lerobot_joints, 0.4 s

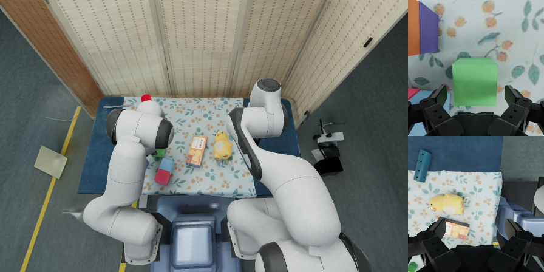R joints -1 -41 1 -153 -1 112 45, 329 -256 505, -1 -3 -100, -100 -1 1, 85. L joints -22 44 12 -129 -46 169 -92, 480 227 90, 0 0 -100, 98 -20 0, 85. Camera -92 -26 1340, 45 -3 -89, -4 -100 1
{"right_j1.pos": -0.9, "right_j2.pos": -40.7, "right_j3.pos": 1.1, "right_j4.pos": -152.9, "right_j5.pos": -1.1, "right_j6.pos": 111.7, "right_j7.pos": 44.8, "right_grip.pos": 100, "left_j1.pos": -21.9, "left_j2.pos": 43.6, "left_j3.pos": 11.7, "left_j4.pos": -129.2, "left_j5.pos": -46.1, "left_j6.pos": 168.8, "left_j7.pos": -91.7, "left_grip.pos": 100}

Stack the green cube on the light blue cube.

{"right_j1.pos": -0.9, "right_j2.pos": -40.7, "right_j3.pos": 1.1, "right_j4.pos": -152.9, "right_j5.pos": -1.1, "right_j6.pos": 111.7, "right_j7.pos": 44.8, "right_grip.pos": 100, "left_j1.pos": -19.9, "left_j2.pos": 46.1, "left_j3.pos": 9.7, "left_j4.pos": -127.6, "left_j5.pos": -46.9, "left_j6.pos": 170.7, "left_j7.pos": -90.0, "left_grip.pos": 100}
